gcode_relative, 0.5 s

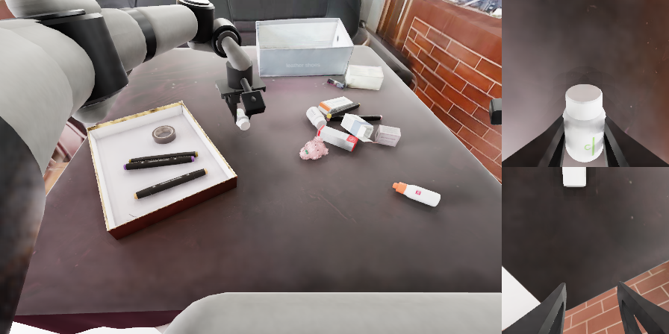R 324 -376 112, 3 4 -100, 87 -50 0, 43. L 585 84 43, 0 -1 -100, -32 95 0, 30. Base. Camera 65 59 399, 70 0 -72, 0 -100 0

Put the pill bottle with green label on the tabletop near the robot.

T1 G91 G1 X0.0 Y0.0 Z0.0 A0.0 B0.0 C0.0 S43.8
T2 G91 G1 X-4.7 Y-3.1 Z30.7 A-0.3 B-0.7 C-0.3 S0.0
